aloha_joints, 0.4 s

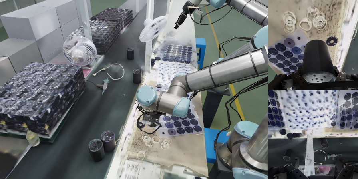R joints 45 -126 111 -96 -70 -41, 378 -368 413, 48 1 -88, 1 100 1, 88. L joints 82 -89 124 -127 -125 87, 424 224 148, -6 -57 -82, 99 -10 0, 73. Camera 369 888 812, 19 -77 -61, -97 -24 0
[1.423, -1.559, 2.171, -2.209, -2.174, 1.518, 0.84, 0.786, -2.199, 1.936, -1.672, -1.221, -0.708, 1.00]

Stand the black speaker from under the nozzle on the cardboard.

[1.449, -1.905, 2.465, -1.979, -2.184, 1.820, 0.67, 0.786, -2.199, 1.936, -1.672, -1.221, -0.708, 1.00]
